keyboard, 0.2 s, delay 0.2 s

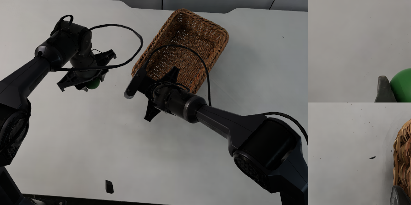R 13 850 356, -8 90 43, 50 -34 80, 12. L -172 785 360, -1 100 -1, 80 2 60, 43. Camera 930, 0 93 36, 100 0 0

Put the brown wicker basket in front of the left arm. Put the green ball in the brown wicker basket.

R> a22 s12 q5 x12 L> a8 w2 x43
